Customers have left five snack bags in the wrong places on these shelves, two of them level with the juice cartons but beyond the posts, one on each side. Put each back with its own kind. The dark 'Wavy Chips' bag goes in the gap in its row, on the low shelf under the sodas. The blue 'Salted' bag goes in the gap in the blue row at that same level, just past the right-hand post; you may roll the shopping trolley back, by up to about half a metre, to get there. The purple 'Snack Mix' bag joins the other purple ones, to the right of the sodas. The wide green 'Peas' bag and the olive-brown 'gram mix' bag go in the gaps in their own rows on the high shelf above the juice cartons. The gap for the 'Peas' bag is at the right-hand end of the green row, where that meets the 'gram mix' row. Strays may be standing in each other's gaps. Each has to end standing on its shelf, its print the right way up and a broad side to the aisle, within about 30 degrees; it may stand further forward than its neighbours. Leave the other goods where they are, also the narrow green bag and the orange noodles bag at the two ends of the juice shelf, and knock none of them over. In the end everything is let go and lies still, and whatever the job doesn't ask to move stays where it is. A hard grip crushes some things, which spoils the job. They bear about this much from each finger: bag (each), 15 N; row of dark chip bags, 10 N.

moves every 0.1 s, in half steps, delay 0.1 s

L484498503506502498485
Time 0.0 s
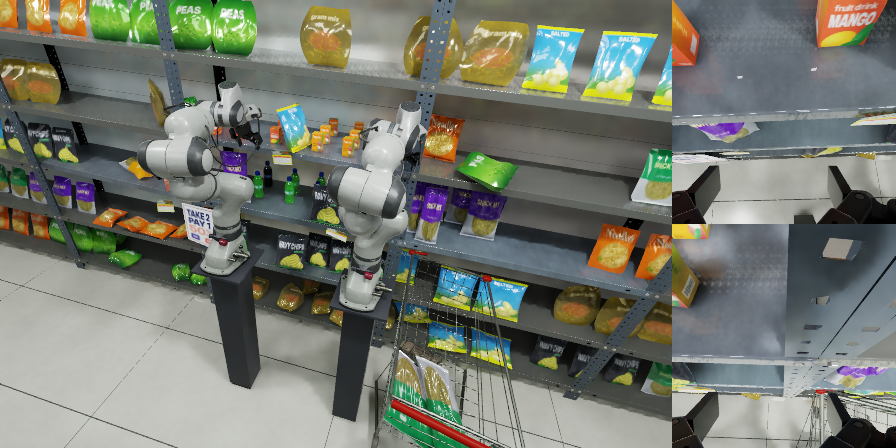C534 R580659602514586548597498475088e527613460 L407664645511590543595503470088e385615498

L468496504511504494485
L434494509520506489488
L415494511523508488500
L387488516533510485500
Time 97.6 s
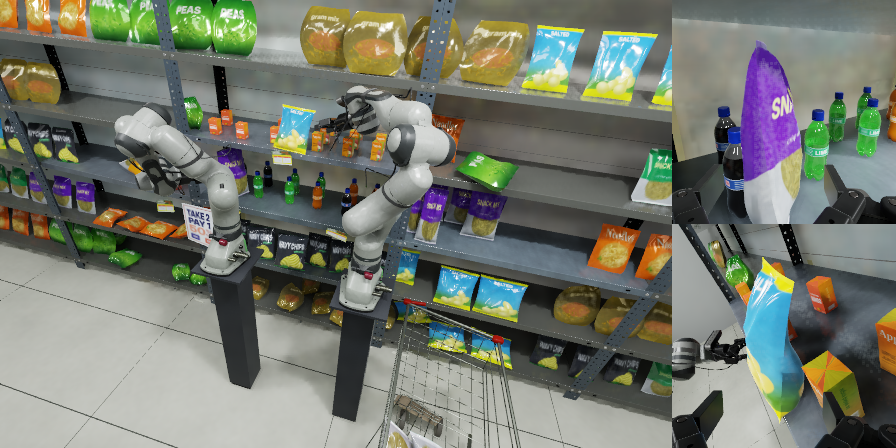C534 R487634641421544544560537571083e569593501 L346714672573514567568499426083e335614554

R445494545499484498500
R441500545499484498500
R444504541500490500500
R464506524
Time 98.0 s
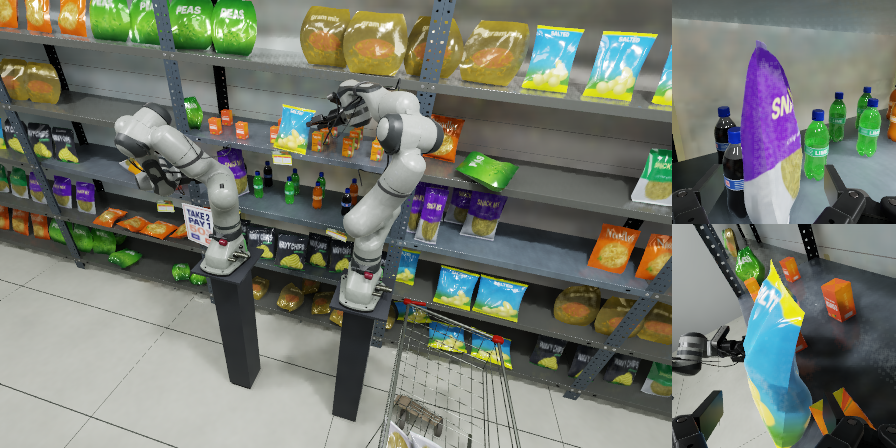C534 R476634649418545536554537576083e562589513 L346714672573514567568499426083e335614554

R472508518
R475510512501498502500
R467516515
R477512514
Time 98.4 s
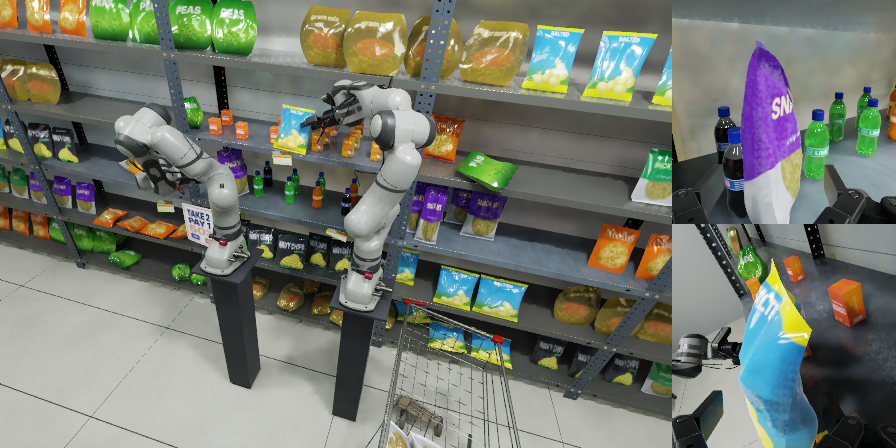C534 R469637652418545534552537577083e558588519 L346714672573514567568499426083e335614554

R484504509
R487504506
R484508509
R487506511
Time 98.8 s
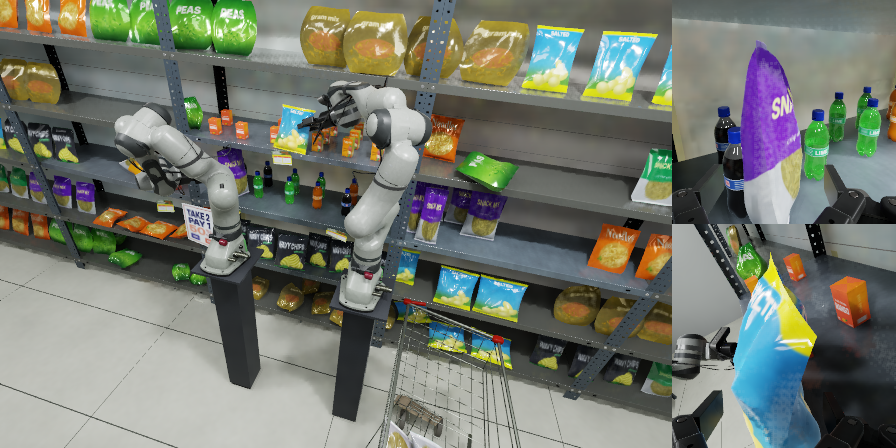C534 R466639654418545534552537577083e555588521 L346714672573514567568499426083e335614554

R490502508
R489504506
R487506506
R488506508
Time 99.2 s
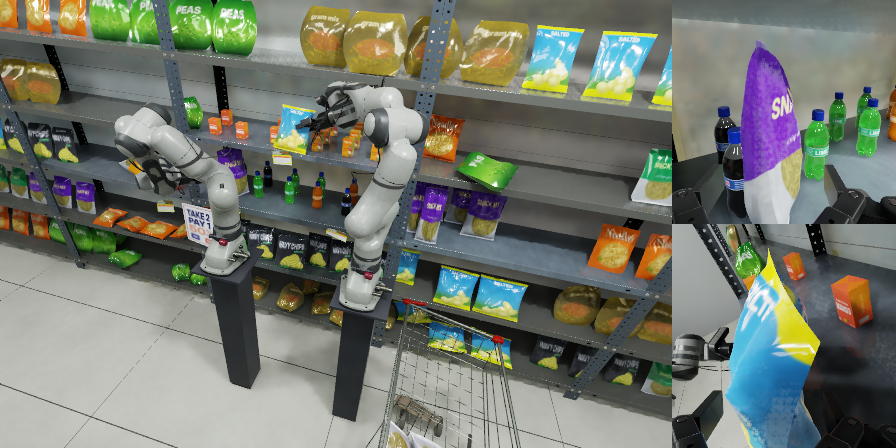C534 R464640655417545534552537577083e553587523 L346714672573514567568499426083e335614554

R492500507
R497500503
R499500503500500500487
R498500501500500500487
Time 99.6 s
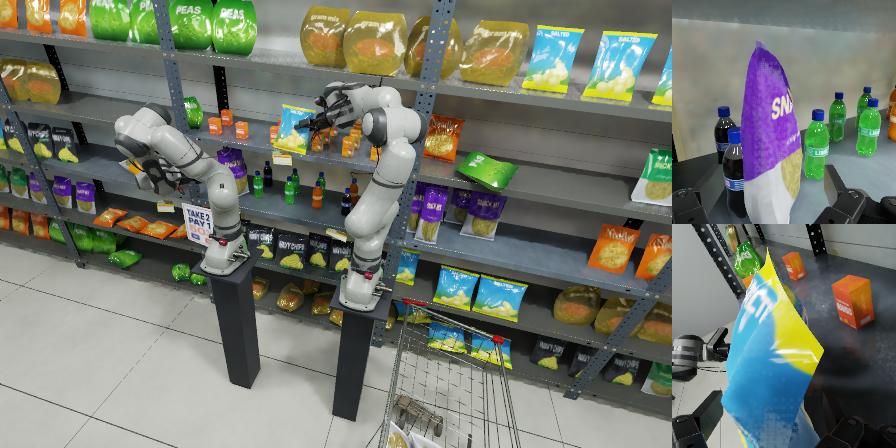C534 R463640655418545534552537577082e552587524 L346714672573514567568499426083e335614554

R498500501500500500489
hold
hold
hold
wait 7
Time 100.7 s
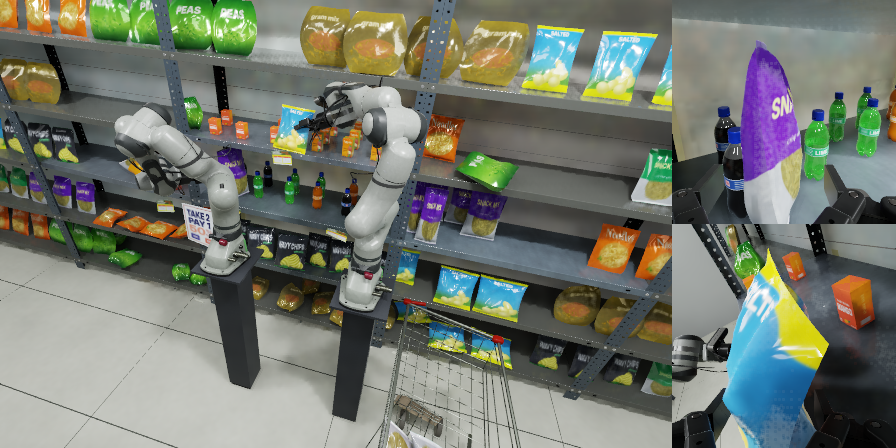C534 R462640656418545534552537577070e552587524 L346714672573514567568499426083e335614554

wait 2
R499492498
R498482494
R499472490
R499466485
R501480491
R501494496
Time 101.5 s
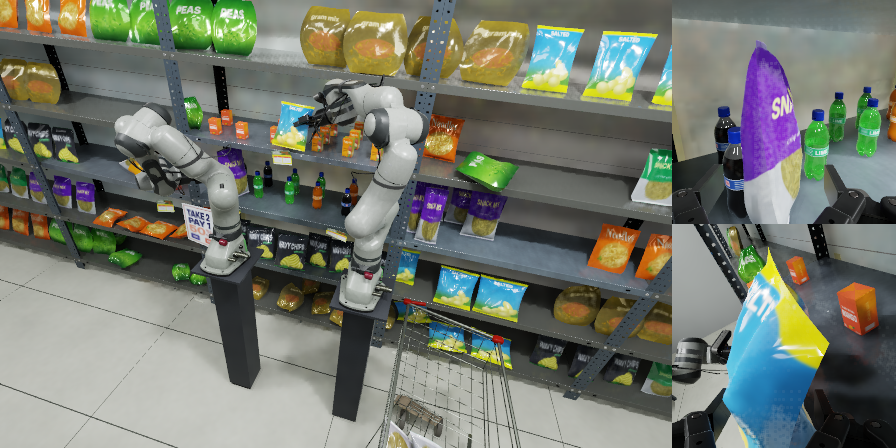C534 R462636654417545534552537577070e553587522 L346714672573514567568499426083e335614554

hold
hold
R502496499
R502496499
R501496497
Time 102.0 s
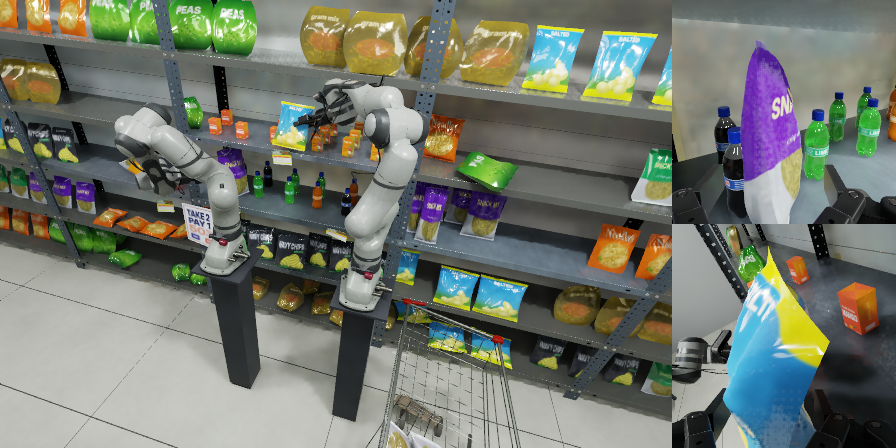C534 R462636654418545534552537577070e553587522 L346714672573514567568499426083e335614554

hold
hold
hold
hold
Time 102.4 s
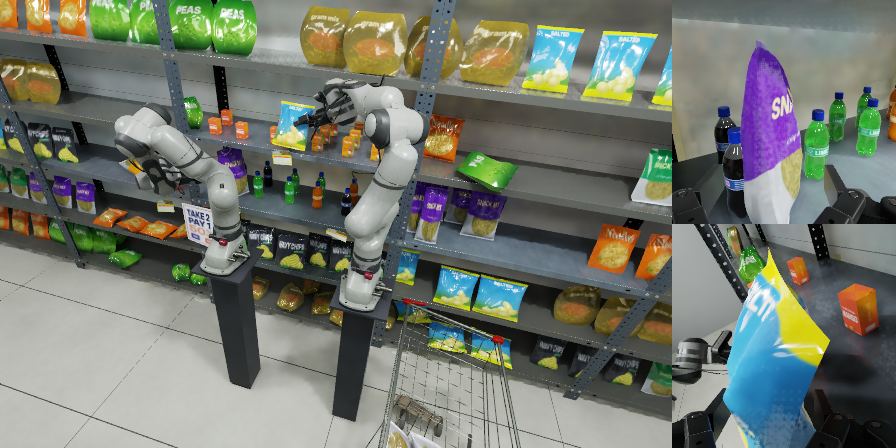C534 R462635654418545534552537577070e554588521 L346714672573514567568499426083e335614554

hold
R495498478
R488498458
R481496424
R479496404
R491500408
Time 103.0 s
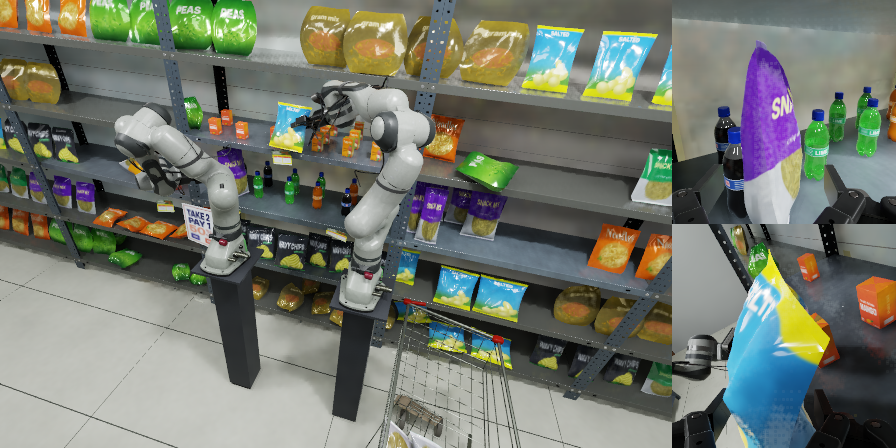C534 R459635643417545534552538577070e559588515 L346714672573514567568499426083e335614554

R507502424
R542510442
R567510442498502501500
R603518437
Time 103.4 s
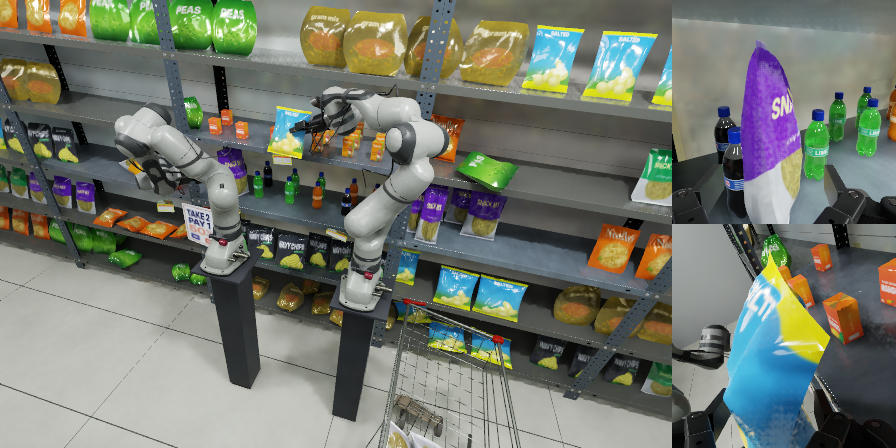C534 R462635628418545535552538576070e568593502 L346714672573514567568499426083e335614554

R620524429496500499500
R628532429
R625534432496500499500
R621542433
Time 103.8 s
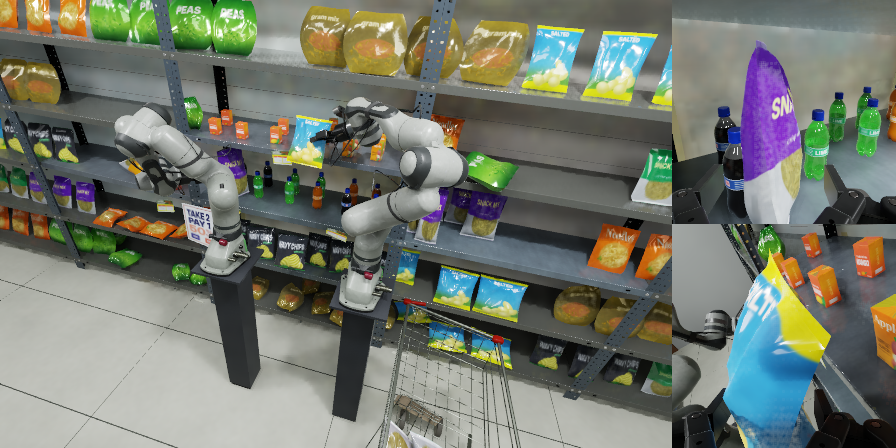C534 R487640614418545534553539575070e577605480 L346714672573514567568499426083e335614554

R622546435496498499500
R622550435
R621554437496496499500
R617562441
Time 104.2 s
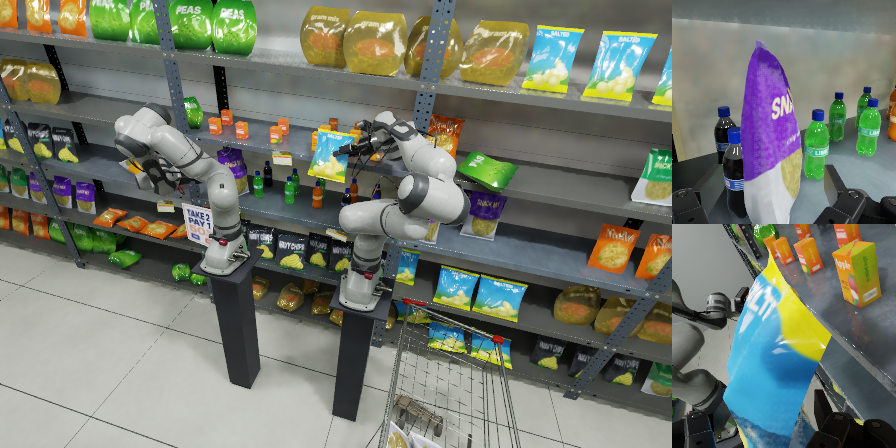C534 R512650601418546533553541574070e575619461 L346714672573514567568499426083e335614554

R616566443497496499500
R615572446498494501500
R611578447496494501500
R611584453496494501500
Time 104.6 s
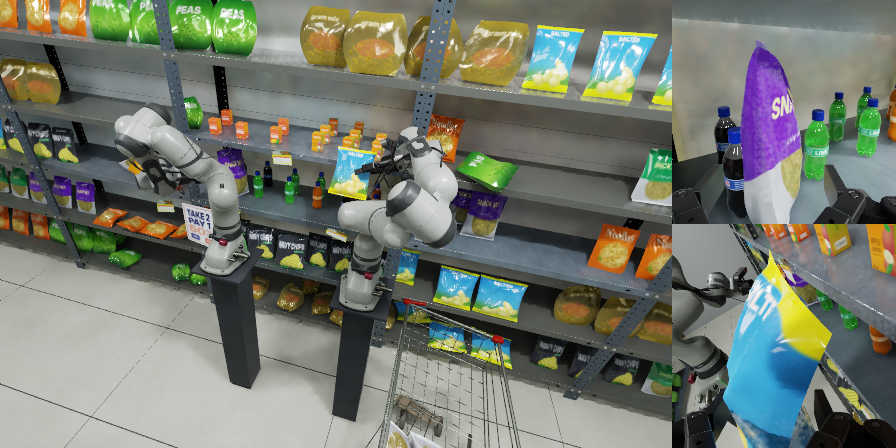C534 R535664589417547530551542575070e566624453 L346714672573514567568499426083e335614554

R608588456497494499500
R605594460497494499500
R601598463
R596604466497496499500
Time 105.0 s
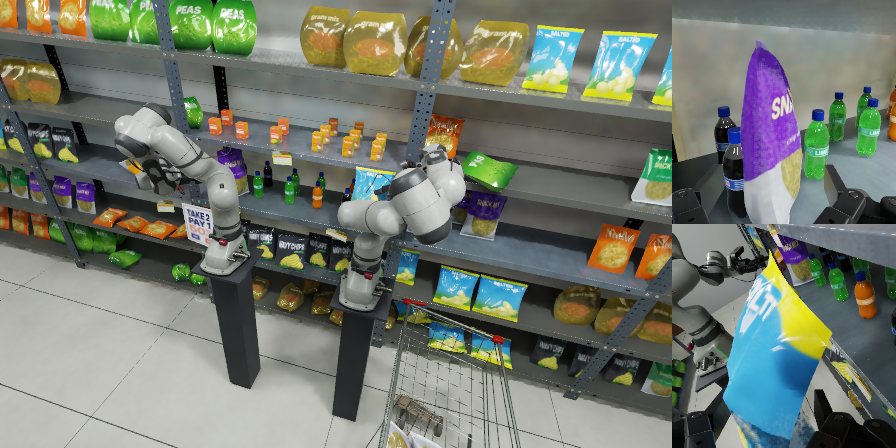C534 R557682580417548527550543575070e567620457 L346714672573514567568499426083e335614554

R593608470498494501500
R590612473
R591616477
R586620478499500498500
